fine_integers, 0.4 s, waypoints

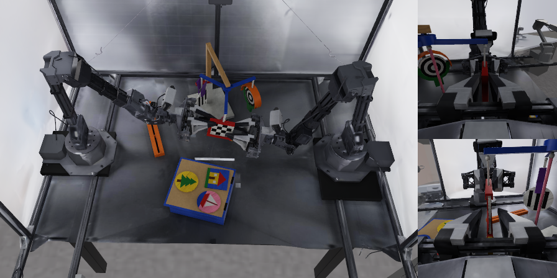R -3 -48 195, 11 99 12, 99 -11 -1, 29. L 2 9 236, -11 -99 1, -99 11 0, 11. Camera -742 4 1206, 57 1 -82, 3 -100 0
-320,-4756,19480,-11979,-10648,-13418,2904,237,937,23566,11251,-12488,11311,1093

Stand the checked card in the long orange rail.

-116,-4830,19337,-12079,-10605,-13440,0,235,938,23567,11299,-12571,11324,0
